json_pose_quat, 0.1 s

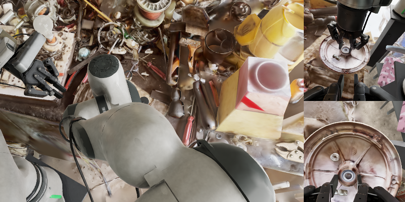R 306 217 45, 0 3 -100, -99 14 1, 40. L 266 372 157, 3 -71 -71, -96 -22 18, 22. Camera 46 -60 1013, 35 19 -92, 48 -88 0
{"right": {"position": [0.306, 0.217, 0.045], "rotation": [0.011, -0.656, 0.755, 0.013], "gripper": 0.040}, "left": {"position": [0.266, 0.372, 0.157], "rotation": [0.300, 0.744, -0.547, 0.239], "gripper": 0.022}}

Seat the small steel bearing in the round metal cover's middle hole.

{"right": {"position": [0.305, 0.214, 0.059], "rotation": [0.010, -0.655, 0.756, 0.013]}, "left": {"position": [0.270, 0.385, 0.156], "rotation": [0.286, 0.750, -0.549, 0.232]}}
